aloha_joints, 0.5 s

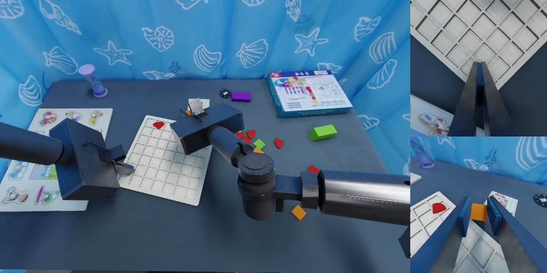R joints 151 -106 -14 55 5 -46 -92, 518 92 48, 74 41 -54, 47 -88 -1, 23. L joints -102 -74 131 -126 -25 102 6, 355 237 19, 18 -29 -94, -87 -50 -1, 0. Camera 199 48 468, 50 -1 -87, 1 -100 1
[-1.773, -1.285, 2.295, -2.192, -0.442, 1.777, 0.106, 0.00, 2.628, -1.858, -0.250, 0.954, 0.095, -0.801, -1.614, 0.31]

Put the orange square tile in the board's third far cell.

[-1.773, -1.285, 2.295, -2.192, -0.442, 1.777, 0.106, 0.00, 2.804, -1.852, -0.512, 0.887, 0.319, -0.349, -1.677, 0.00]
